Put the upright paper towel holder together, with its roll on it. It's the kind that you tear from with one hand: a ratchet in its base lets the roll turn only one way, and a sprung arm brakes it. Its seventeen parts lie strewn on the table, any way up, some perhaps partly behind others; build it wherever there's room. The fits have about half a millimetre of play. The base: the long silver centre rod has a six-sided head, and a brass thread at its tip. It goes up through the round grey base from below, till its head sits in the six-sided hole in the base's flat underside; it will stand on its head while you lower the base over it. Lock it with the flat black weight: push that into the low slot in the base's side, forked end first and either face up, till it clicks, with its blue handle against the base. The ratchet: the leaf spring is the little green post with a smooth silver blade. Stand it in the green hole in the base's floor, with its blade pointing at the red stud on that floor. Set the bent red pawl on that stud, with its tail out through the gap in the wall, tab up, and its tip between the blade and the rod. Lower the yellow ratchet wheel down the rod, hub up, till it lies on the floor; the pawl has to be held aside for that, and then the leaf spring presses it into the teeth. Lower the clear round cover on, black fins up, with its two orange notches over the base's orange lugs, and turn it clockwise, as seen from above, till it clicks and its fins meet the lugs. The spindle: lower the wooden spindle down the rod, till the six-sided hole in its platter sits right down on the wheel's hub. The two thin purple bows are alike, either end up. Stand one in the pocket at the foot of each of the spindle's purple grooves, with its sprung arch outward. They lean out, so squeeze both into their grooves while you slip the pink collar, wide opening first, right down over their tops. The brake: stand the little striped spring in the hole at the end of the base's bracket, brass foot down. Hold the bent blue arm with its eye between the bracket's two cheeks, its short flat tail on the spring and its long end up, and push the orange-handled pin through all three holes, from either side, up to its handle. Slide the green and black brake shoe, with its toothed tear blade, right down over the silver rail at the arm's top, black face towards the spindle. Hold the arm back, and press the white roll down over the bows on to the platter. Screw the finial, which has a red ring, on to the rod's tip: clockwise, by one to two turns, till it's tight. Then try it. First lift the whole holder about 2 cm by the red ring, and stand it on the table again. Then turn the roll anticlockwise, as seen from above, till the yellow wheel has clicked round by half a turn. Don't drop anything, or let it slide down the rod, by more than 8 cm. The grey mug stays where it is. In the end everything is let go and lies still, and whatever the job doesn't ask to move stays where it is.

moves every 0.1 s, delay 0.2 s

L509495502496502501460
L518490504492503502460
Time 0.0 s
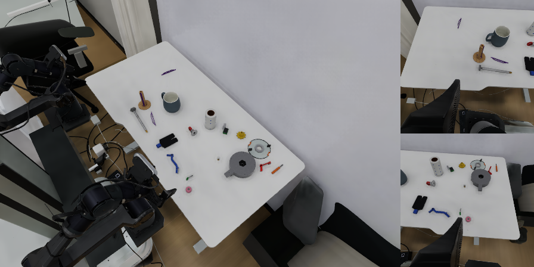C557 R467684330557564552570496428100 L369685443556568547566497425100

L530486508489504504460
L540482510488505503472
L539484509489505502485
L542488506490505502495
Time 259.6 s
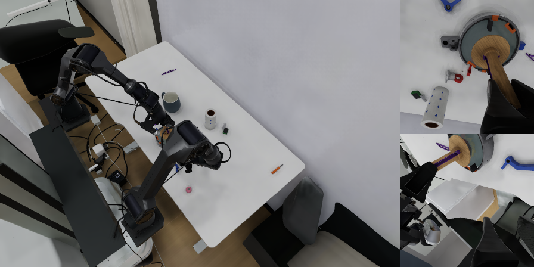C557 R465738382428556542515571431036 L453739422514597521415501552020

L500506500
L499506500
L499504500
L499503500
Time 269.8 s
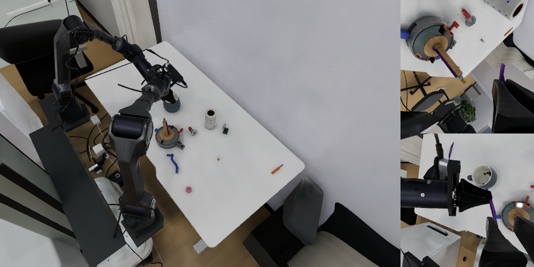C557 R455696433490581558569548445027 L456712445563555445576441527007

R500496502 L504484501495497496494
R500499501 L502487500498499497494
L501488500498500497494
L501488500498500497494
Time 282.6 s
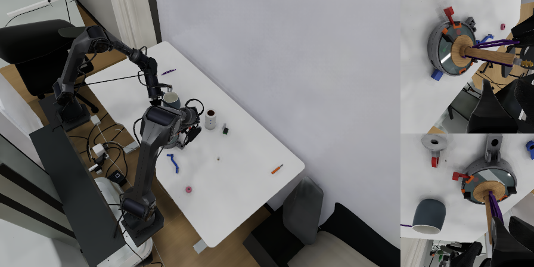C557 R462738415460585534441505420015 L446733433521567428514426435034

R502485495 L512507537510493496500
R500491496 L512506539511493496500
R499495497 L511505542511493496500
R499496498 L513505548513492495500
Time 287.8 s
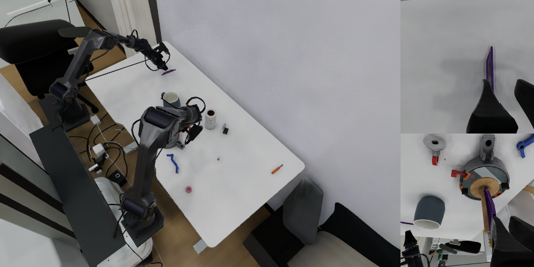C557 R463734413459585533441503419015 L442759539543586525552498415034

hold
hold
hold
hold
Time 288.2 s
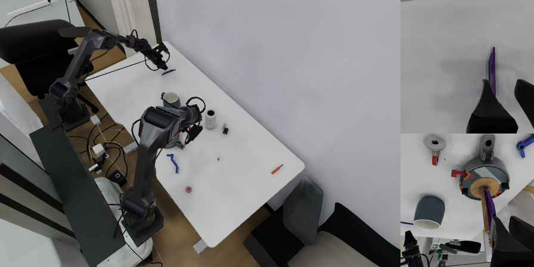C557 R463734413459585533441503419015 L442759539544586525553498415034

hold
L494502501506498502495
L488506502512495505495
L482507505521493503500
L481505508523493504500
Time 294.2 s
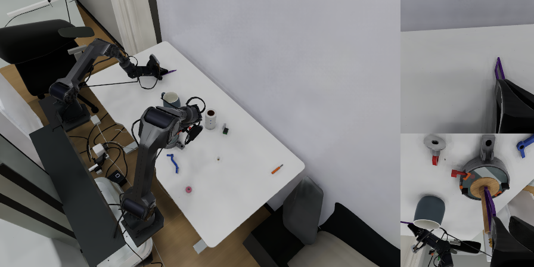C557 R463734413459585533441503419015 L444769540578543545551497414008

hold
hold
hold
hold
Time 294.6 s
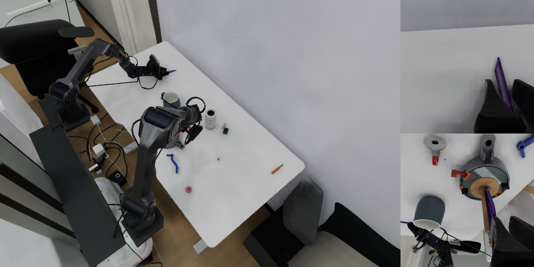C557 R463734413459585533441503419015 L444769540578543545551497414027

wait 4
L501500499499501501500
L502500498497502503500
L503501497496503505500
L504500497496503506500
L504498500498503505500
L504499500499502504500
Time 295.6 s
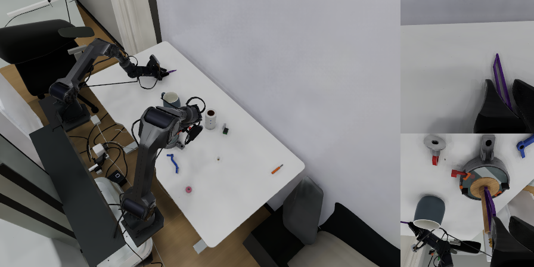C557 R463734413459585533441503419015 L444770539578547542550494414027

L500500500500500500500
hold
hold
hold
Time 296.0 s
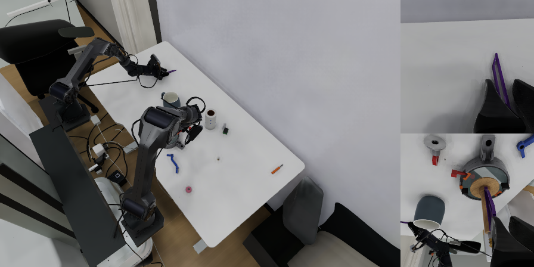C557 R463734413459585533441503419015 L445770539577549541550494414027

hold
hold
hold
hold
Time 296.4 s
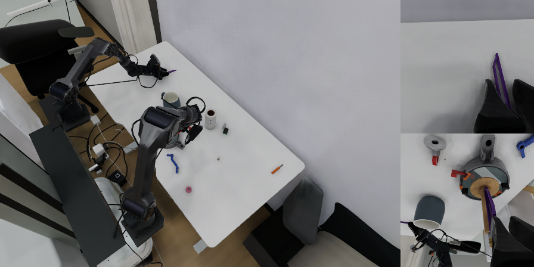C557 R463734413459585533441503419015 L444770539577548541550494414027

L502500500500501501490
L503500500500501501490
L503501500500500500476
L502500500500501501481
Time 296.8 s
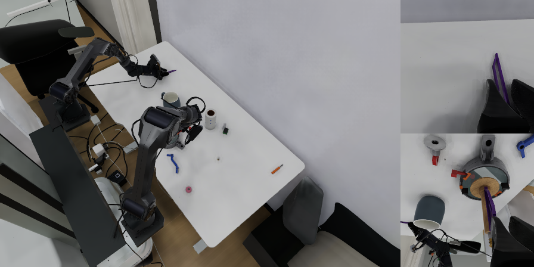C557 R463734413459585533441503419015 L444770539577548541550494414019

L503500500500501501493
L502501500500501501494
L502500500500501501494
L502500500
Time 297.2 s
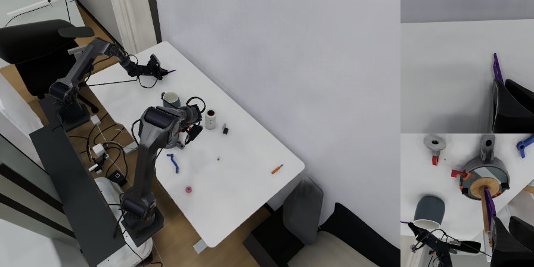C557 R463734413459585533441503419015 L445770539577548541550494414007

hold
hold
hold
hold
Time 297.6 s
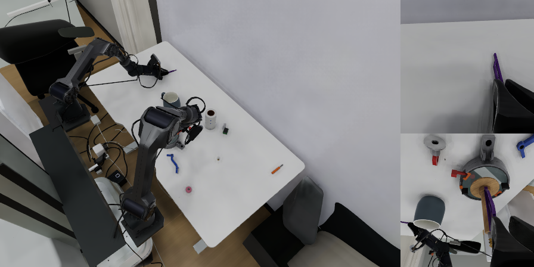C557 R463734413459585533441503419015 L445770539577549541549494413007

hold
R491495495500497499500 L501493501
R481490490500493499500 L501484501
R475496478497482492500 L505472504498493505494
R473506468495473486500 L510460506496487508494
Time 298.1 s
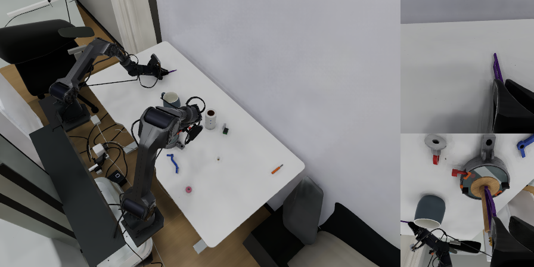C557 R462732413460585534442505419015 L445769539577549540549494413007

R481520460492462478500 L517454498490480513494
R493529459492455472500 L520452489485475515494
R504530465494450469500 L518456470479475516494
R510527472496448468500 L514460455475476514494
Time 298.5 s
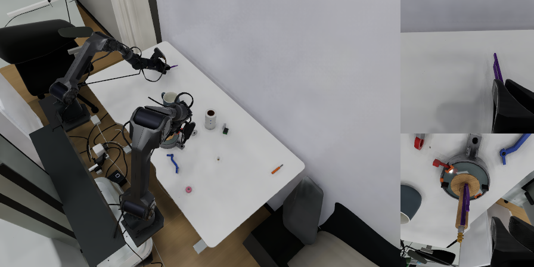C557 R455735402467593514476506403015 L450757539562563548564496423007

R512522482498446469500 L509464445475480512494
R512518489498445471500 L505464442476482510494
R509513498499444473500 L504465439478486509494
R506511503500443474500 L504466437478489507494
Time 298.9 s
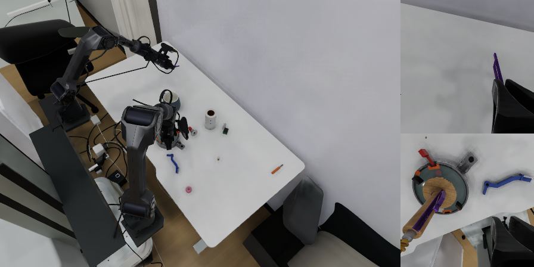C557 R458741395497600501535502406015 L455745522539583540580491441007

R500509510500442476500 L504468435479492505494
R495507515500442477500 L504469434479495504494
R486504519500442479500 L503469433479497504494
R480503521500442481500 L502469432479499504494
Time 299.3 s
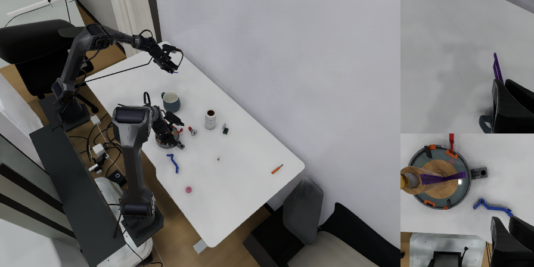C557 R460743398522597508582486444015 L456735501528593523587486452007

R478503519500449485500 L500468432479501503494
R478504515500456487500 L500466432480503503494
R485505507499472492500 L498473433480504503494
R491506501498485496500 L496481433480505504494
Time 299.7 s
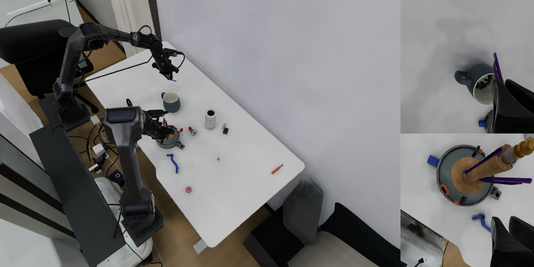C557 R454742406530592525595470496015 L457726480522597501588480457007

R495506498498494499500 L494499435479505506494
R498506496498497500500 L491514436479504508494
R498506496 L487526435478503510494
R498506496 L484536434478503512494
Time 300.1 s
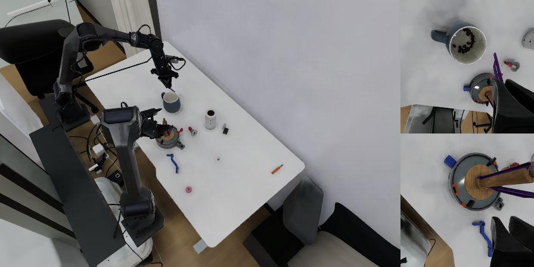C557 R451742407529591529594468507015 L457723459518596480587475458007

R498505496 L481537434478502513494
R499503497 L479534435478502513494
R499502499 L480527444480501512494
L482521452483500510494
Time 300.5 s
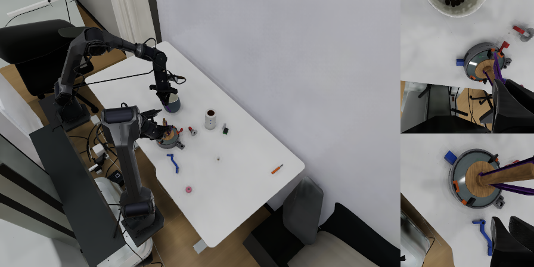C557 R452743406529591528594467509015 L452734439504591459589478461007

L488512470489500506494
L492506484494500503494
L495502493497500501494
L496501496
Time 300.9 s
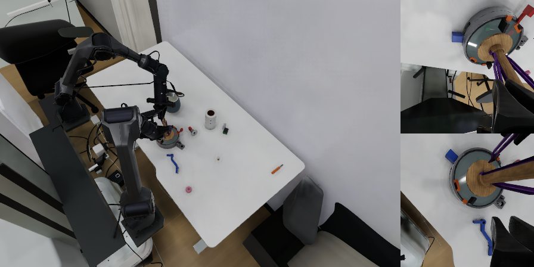C557 R451743406529592528594468509015 L449739428498585447591480464007

L496501497
L497501497
L498501498
L498501499
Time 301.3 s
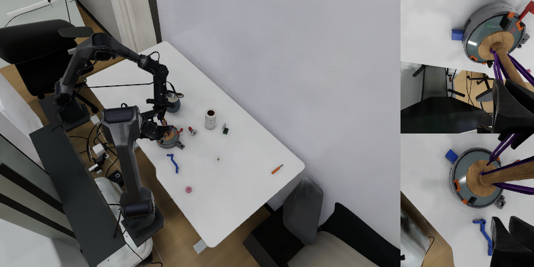C557 R451743406529592528594468509015 L448739427497585447591480464007

hold
hold
hold
hold
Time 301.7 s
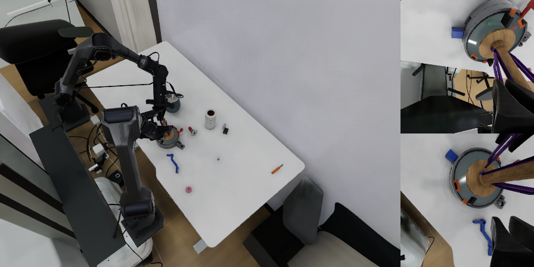C557 R451743406529592528594468509015 L448739427497584446591480464007

hold
L501501499499500500494
L502502497
L503503496498501499494
L505502495497501499494
L505502494498502498494
L505501495499503498494
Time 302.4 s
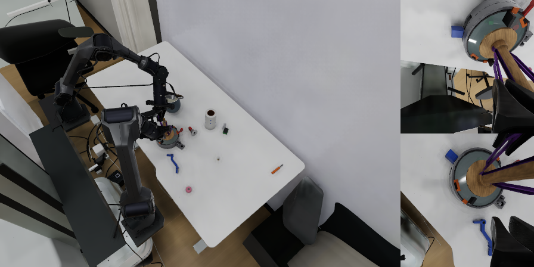C557 R451743406529592528594468509015 L447741426497583444591479464007

L504500495500503498494
L504500495500503498494
L504499497
L504499498
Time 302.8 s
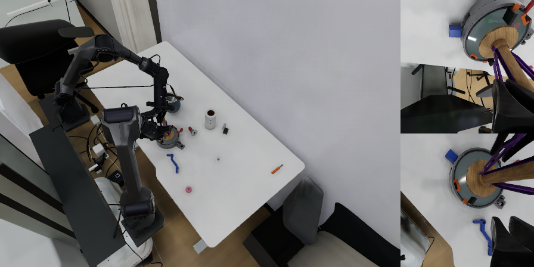C557 R451743406529592528594468509015 L448741425496582443590478463007

L504498498
L504498498
L504498498
L504498499
L503499499
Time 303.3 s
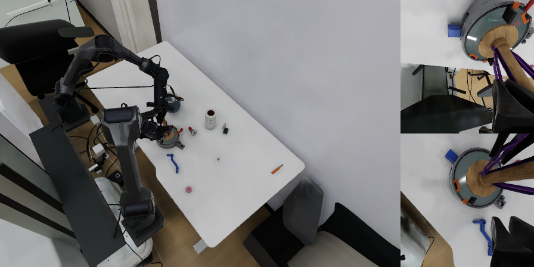C557 R451743406529592528594468509015 L448741424496582443590478462007

L502499500
L502499500
L502499500
L502499500
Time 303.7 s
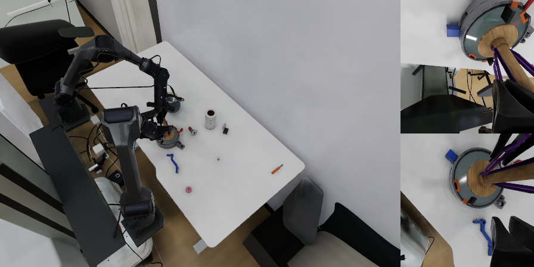C557 R451743406529592528594468509015 L448741424496582443590478462007

L502499500
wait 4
L501500500501502500494
L501500500502504499494
L501499499503507499494
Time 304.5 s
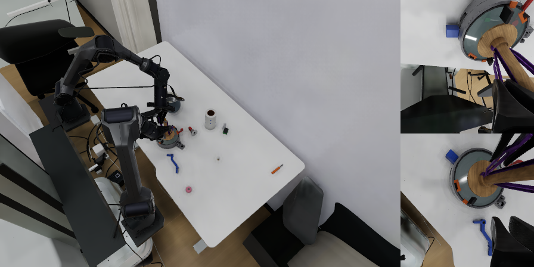C557 R451743406529592528594468509015 L448741424496582443589477461007

L501499500504508498494
L502499500504509498494
L502499501504509498494
L502499502503509498494
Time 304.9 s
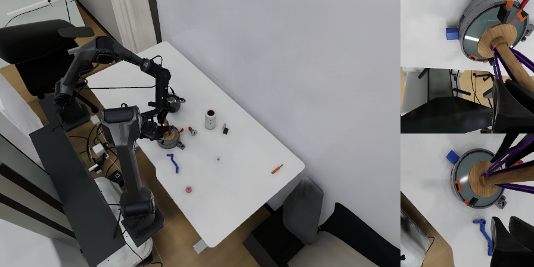C557 R451743406529592528594468509015 L449741424493584447585478453007

L502500503502509499494
L502501503502507499494
L501501503501506499494
L501501502501504499494
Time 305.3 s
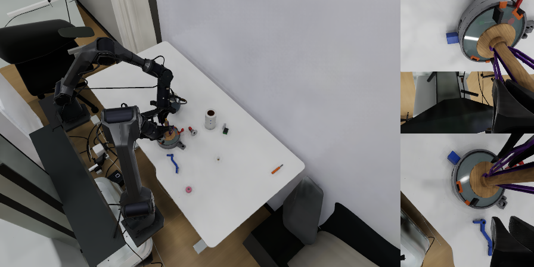C557 R451743406529592528594468509015 L450740424489586450580478445007

L500501502
L500502501
L500502501
L500502501
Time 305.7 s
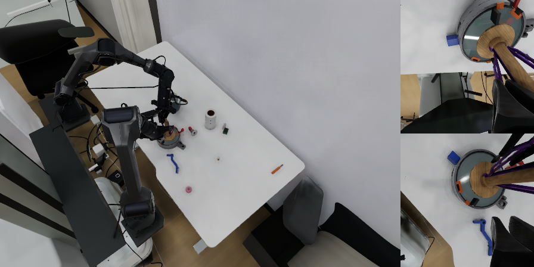C557 R451743406529592528594468509015 L450740424488586450578478442007

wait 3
L501501501
L501501502
L501501502
L501501502
L500501502
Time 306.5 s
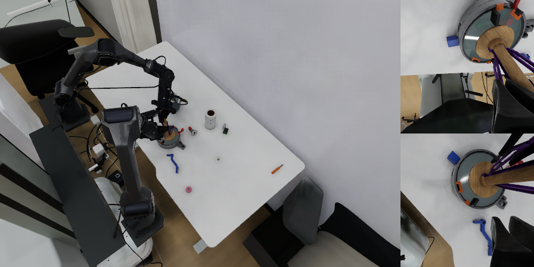C557 R451743406529592528594468509015 L450740424488586451578477441007

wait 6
L500501501
L501502500499500501494
L501504500
L502505500498500502494
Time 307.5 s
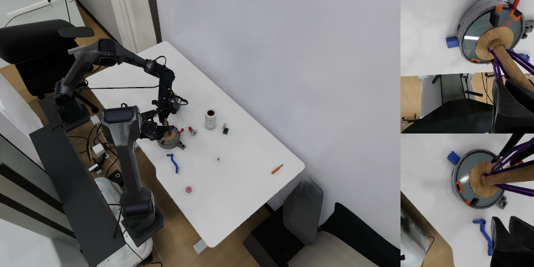C557 R451743406529592528594468509015 L450741424488586451578477441007

L501506500
L501507500
L500506499
L500505499
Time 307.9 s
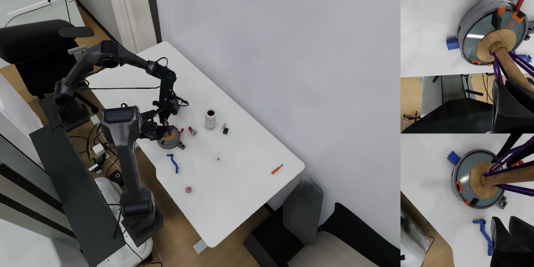C557 R451743406529592528594468509015 L451743424486585450578478441007

L500503499
L500502499
hold
hold
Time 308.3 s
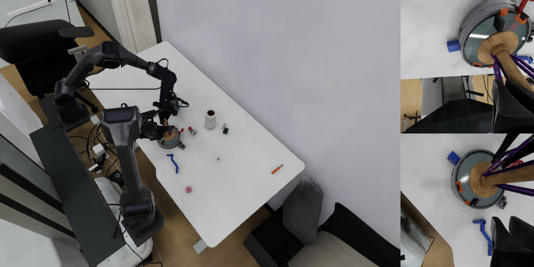C557 R451743406529592528594468509015 L450744424486585450578478441007

L499500500499500500514
L498500501500500500510
L496501503500500500513
L494500503500500501506
L493500501
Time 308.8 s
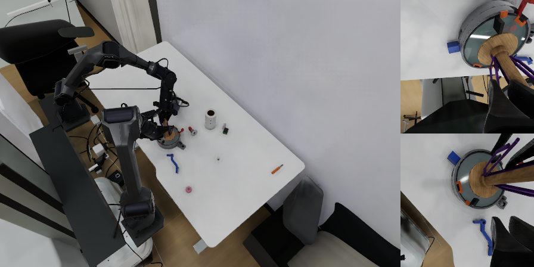C557 R451743406529592528594468509015 L451744425487586450578477441018

L493499500
L494499499
L494499499
L495498499
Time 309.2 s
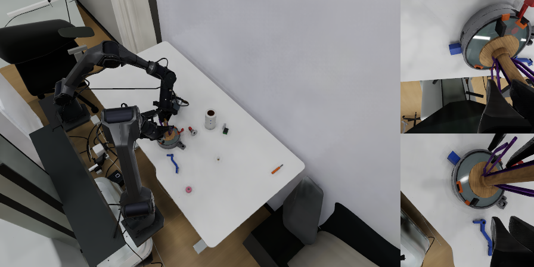C557 R451743406529592528594468509015 L451745426487585450578478442022

L495498499
L496498499
L497498499
L498497500
L499498500
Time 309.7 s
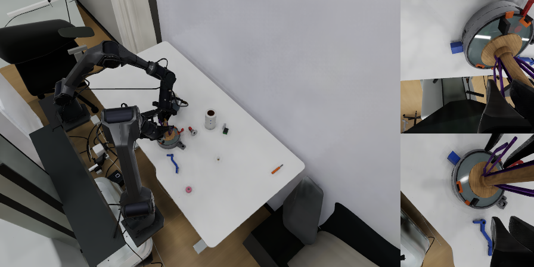C557 R451743406529592528594468509015 L450745426486585450578478442022

hold
hold
hold
R504506489497502503536 L500494503
R507512479494504507536 L502489506
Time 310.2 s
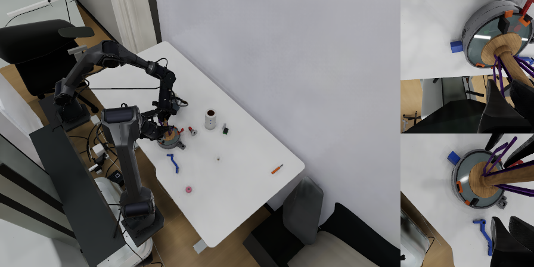C557 R451743406529592528594468509015 L450745426486585450578478441022

R511520462490508513522 L506478509500500498500
R514524451489513518500 L512469512501500496500
R519523445492517519500 L522459504502502491540
R523520446496520519500 L530454495503504488540
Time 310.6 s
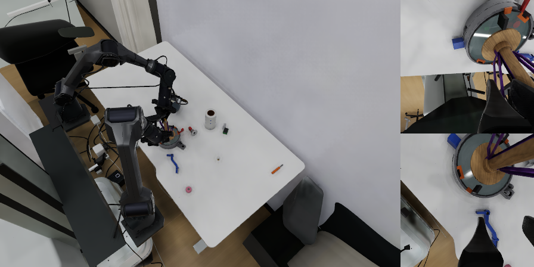C557 R454749396520596517598479506050 L450739428486585449577477440022

R529515448501524515500 L537449482504507483540
R533511450504526512500 L540447471504509481540
R533507449506529508500 L538445464504509479531
R532504447507530506500 L536444462503509479515
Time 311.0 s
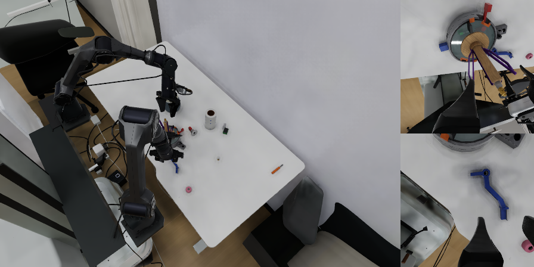C557 R463756377505599510598497482050 L460724425497588453569468435083

R530501446506530502500 L532442461502509479500
R529499446505530498500 L530440461502508479500
R525498453503525495500 L525439459501508479500
R521497460502520494500 L521437458500508479500
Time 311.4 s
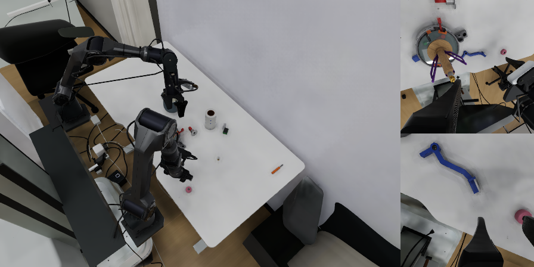C557 R473757359504599514587504450050 L470707414511589456552457426098

R514497477501512495500 L516436458500508479500
R508497489501506497500 L513436458499508480500
R504497497 L508435457498508480500
R503498498 L505435458498507480500
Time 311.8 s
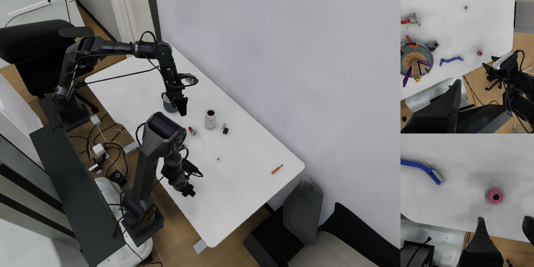C557 R477757349510599514578501437050 L475688401525585454534448422098

R502498499 L501453466502508483500
R501498499 L501469473505508486500
R501498499 L502505490514509491500
L504533503521511494500
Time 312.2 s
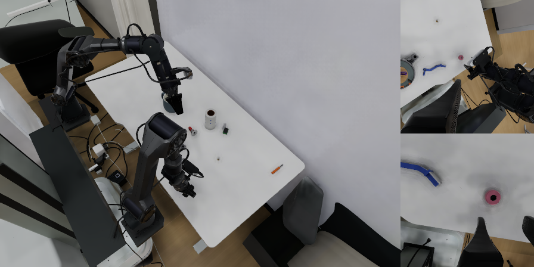C557 R478756349511598514577501437050 L475672390534581453517445418098

L502553514527513497500
L500565519531515499500
L497570522534519501500
L495571524535523502500
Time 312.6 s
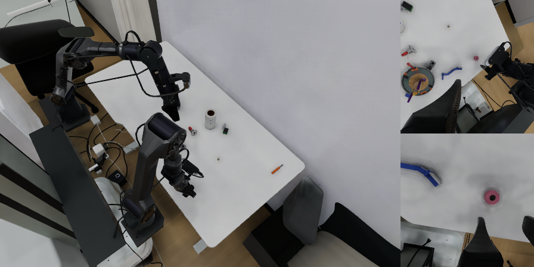C557 R478756349511598514577501436050 L473685393530591471504469405098

L492569526536528503500
L490567528537532504500
L488563528539537505500
L487560528539541507500
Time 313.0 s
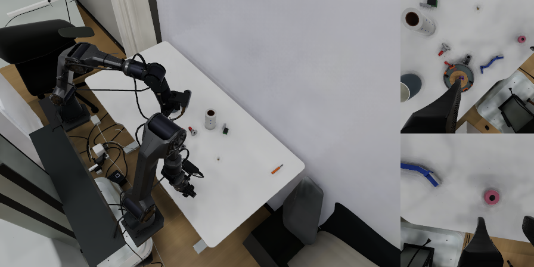C557 R478756349511598514577501436050 L467707403519598502476507403098

L487554526538545509500
L488549523537548511500
L489544518535550513500
L491540514533551514500
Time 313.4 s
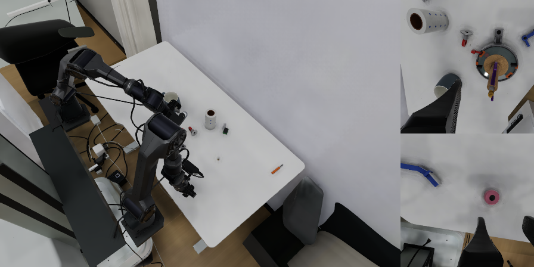C557 R478756349511598514577501436050 L460724414516592535433537435098

L491537508531552516500
L491535504530552517500
L490534499528552519500
L489533495526552520500
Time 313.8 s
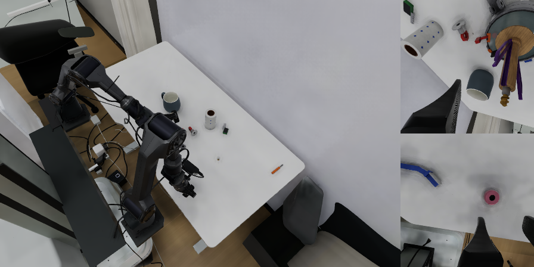C557 R478756349511598514577501436050 L456735420526580555406534496098

L490529492521545518500
L491526490517539516500
L495519491510524510500
L497513493505513506500
